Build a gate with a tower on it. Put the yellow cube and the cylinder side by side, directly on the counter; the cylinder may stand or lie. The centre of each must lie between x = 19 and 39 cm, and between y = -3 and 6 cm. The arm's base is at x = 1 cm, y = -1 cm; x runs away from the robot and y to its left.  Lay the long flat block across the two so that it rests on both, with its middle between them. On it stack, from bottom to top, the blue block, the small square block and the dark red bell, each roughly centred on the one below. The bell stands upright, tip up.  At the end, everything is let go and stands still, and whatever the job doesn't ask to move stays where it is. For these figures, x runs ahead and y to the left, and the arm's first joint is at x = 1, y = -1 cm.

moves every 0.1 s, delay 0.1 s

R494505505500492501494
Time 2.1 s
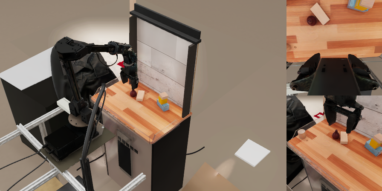C539 R486704530504600499433504574056

R487507510500484501494
R485508513500481501500
R483509513499481501500
R483509513500481501500
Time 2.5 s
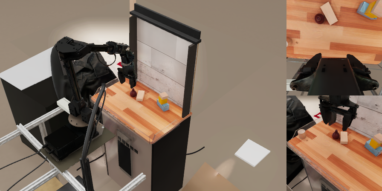C539 R484706534505600500420504559051

R483509513500480502500
R483509513499481502500
R482510513499481501500
R482510513500481501500
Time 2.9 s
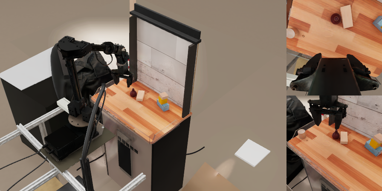C539 R478710539504600500406504535051

R482509512500481502500
R483509513500481501500
R484507515500481501500
R483508515500480501500
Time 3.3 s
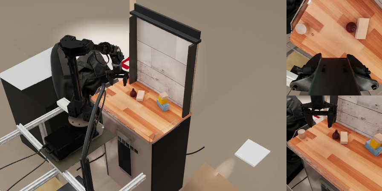C539 R473713544504600502401504512051

R483508515501481501500
R483509514500481501500
R483508514500481501500
R483509514500481501500
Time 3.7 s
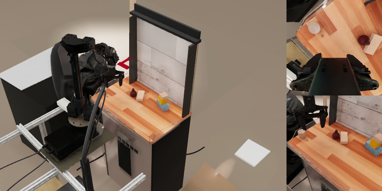C539 R466718548502600500402502480051

R483508516500481501500
R483508516500481501500
R483509515501482501500
R484508514501483501500
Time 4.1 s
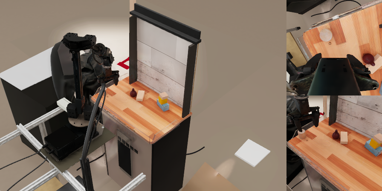C539 R461722553501600500411501454051

R486507512500485501500
R488505511501489501500
R492503507501494501500
R493502506501495501500
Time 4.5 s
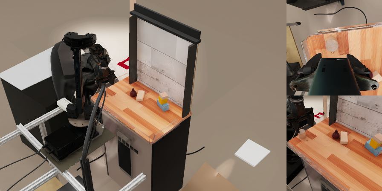C539 R456725556501600500421500439051

R493502507501494500500
R493503508501494500500
R493503507501494501500
R494503507501494501500
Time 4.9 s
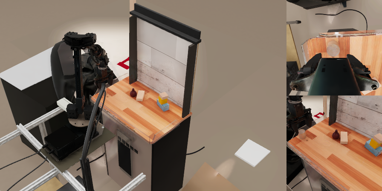C539 R455727558500600500426500433051

R494502507501495500500
R495501505
R496499504
R498498504
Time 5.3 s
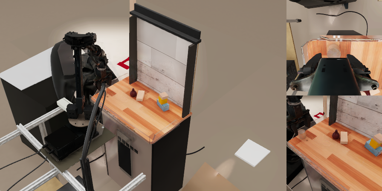C539 R453729559500600499429500429051

R498498503
R498498503
R498498503
R498498503
R499498502
hold
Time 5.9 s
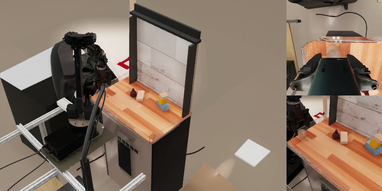C539 R453728560500600500430500429051

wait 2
R500506499
R501512498500501500500
R501514496
R500513495
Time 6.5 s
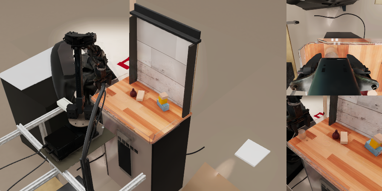C539 R453730561501600503430502429051

R500509496
R500509495
R500510495
R500511495
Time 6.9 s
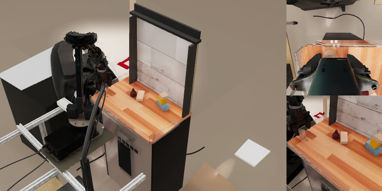C539 R453732561501600504430503429051

R500511495
R500508496
R500505495
R500503496
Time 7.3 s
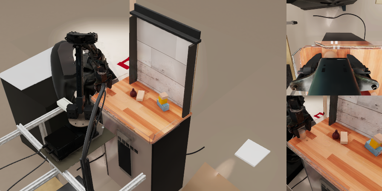C539 R453735561501600503430503429051

R500503496
R500503496
R500503496
R500502496
R500501498
hold
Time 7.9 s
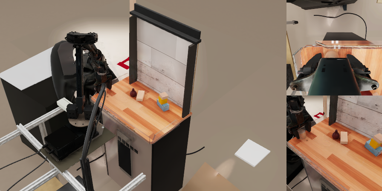C539 R453736560501600502430502429051

hold
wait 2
R501500500499500500468
R501500500499501500468
R500500500500500500481
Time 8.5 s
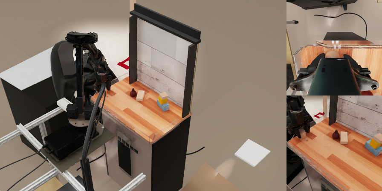C539 R453736560500600502430501429034

R500500500500500500490
R500500501500500500490
R500500500500500500490
R502492499500502500490
R505485498500503500490
R513485493501509500490
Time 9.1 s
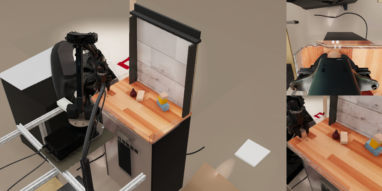C539 R453735560500600501430501429029

R522487488501516499490
R528490484500520500490
R528491483500521500490
R528493481500522500490
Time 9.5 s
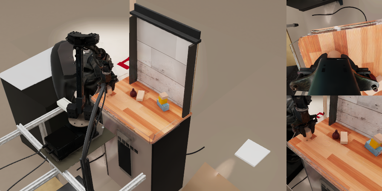C539 R460732556500600501417501444029

R528494481500521500490
R529495482500521500490
R529496482501521500490
R529497482501521500490
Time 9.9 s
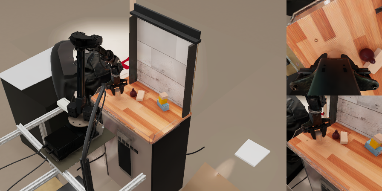C539 R471730549500600502405501470029

R529497482501522500490
R530499484501522499490
R530500485501521499490
R520500490501513500490
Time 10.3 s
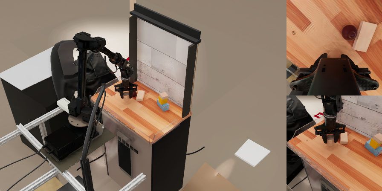C539 R482730542500600502400500498029

R516502491501511500490
R516504491501512500490
R516504491500512500490
R513504492500510500490
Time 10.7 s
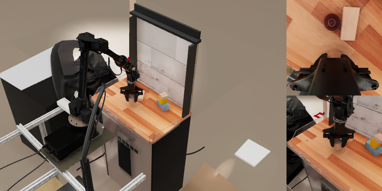C539 R487731538500600502401500511029

R508505496501505499490
R506505498501503499490
R503506498
R502507497500503500490
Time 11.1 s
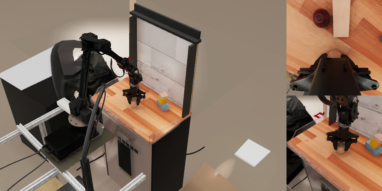C539 R490733536500600501402500519029

R501507497
R502507497500503501490
R502504499
R502501500
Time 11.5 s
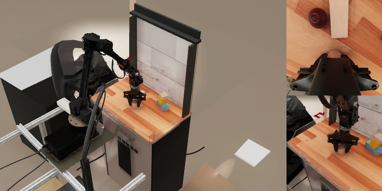C539 R491736536500600501402500521029

R502500500
R502500499
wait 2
R501500500500500499522
R501500499500500499522
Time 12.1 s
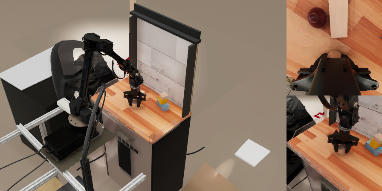C539 R491736535500600501402499522029

R501499500500500500515
hold
R502488502500500499500
R503478503501500499500
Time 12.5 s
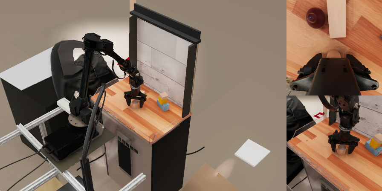C539 R491736535500600502403500523049

R509468502501506499500
R517460502501511498500
R523467501501514499500
R524477499500516500500
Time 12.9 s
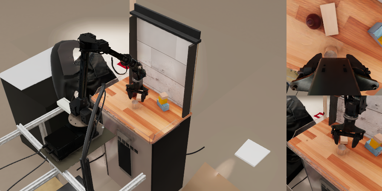C539 R494726535499600501406498533049

R525483498499518500500
R526486498499518499500
R525489498499517499500
R524492498499517500500
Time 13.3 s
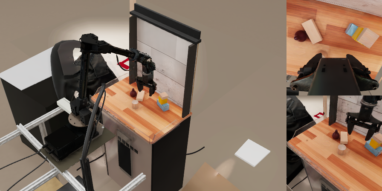C539 R505718535500600502418499557049

R524494498499517501500
R524496498499517500500
R515498498499510500500
R512499498499508501500
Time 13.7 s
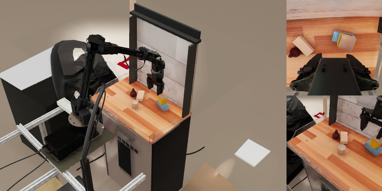C539 R514716535500600502434498575049

R513499498499510500500
R514499499499509500500
R510499499499506500500
R508501498499505500500
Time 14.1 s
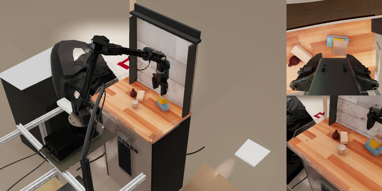C539 R518716535500600502443498582049

R506501499499505501500
R507501499499505500500
R507502499499505500500
R507502499499505500500
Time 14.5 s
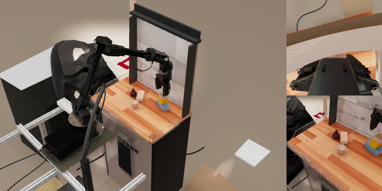C539 R521717534500600502450498587049

R506501499499503500500
R503500498
hold
hold
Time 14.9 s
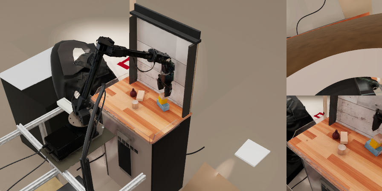C539 R523718534500600502454498589049

hold
R500504499
R499509499
R499510500
R499509499
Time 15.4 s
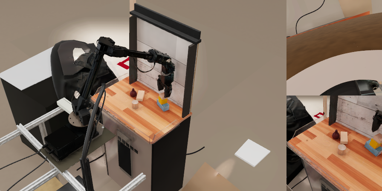C539 R522718534499600501454499589049

R500508500
R499508499
R499509499
R499509500
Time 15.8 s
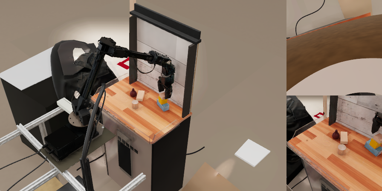C539 R523721534500600502454499589049

R499506500
R498504499
R499502500
hold
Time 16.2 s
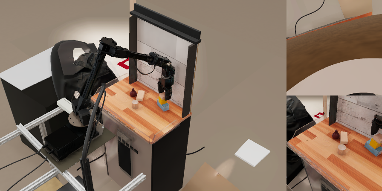C539 R523723534500600502454499589049

hold
hold
hold
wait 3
R500500500500500500468
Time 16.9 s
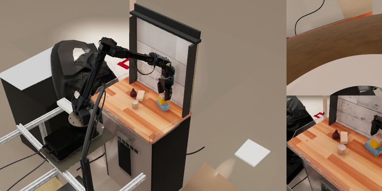C539 R523723534500600502454499589049

R499500500500500500468
R500500500500500500481
R500500500500500500491
R500500500500500500491
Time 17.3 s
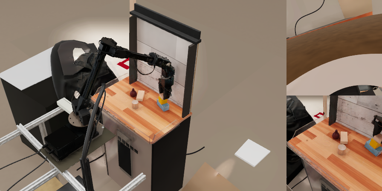C539 R523723534500600502454499589029

R500500500500500500490
R500487499
R501476500501499499490
R491477491
R481483481501498498490
R477497476
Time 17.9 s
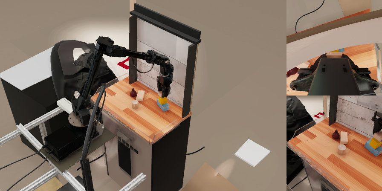C539 R520719532499600501454499589029

R479508476
R481512479
R487517485
R493521491500501500490
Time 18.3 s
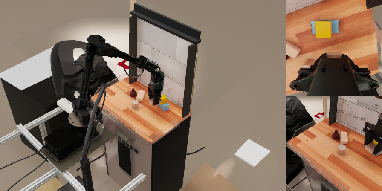C539 R512722524499600501454499589029

R494522493
R496518494
R495516494
R498509497
